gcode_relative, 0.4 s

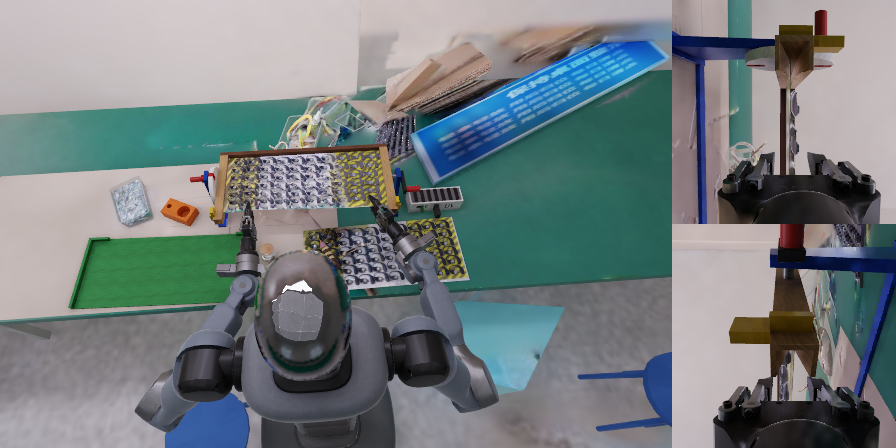R 550 -194 166, 89 46 -4, -4 -1 -100, 37. L 545 218 168, 100 2 -3, 3 0 100, 37. Camera -116 -39 1245, 47 -3 -88, -6 -100 0

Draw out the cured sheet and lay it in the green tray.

T1 G91 G1 X11.8 Y6.7 Z0.1 A0.2 B-0.3 C-0.1 S0.0
T2 G91 G1 X13.3 Y-1.3 Z0.2 A0.2 B0.0 C-0.2 S0.0
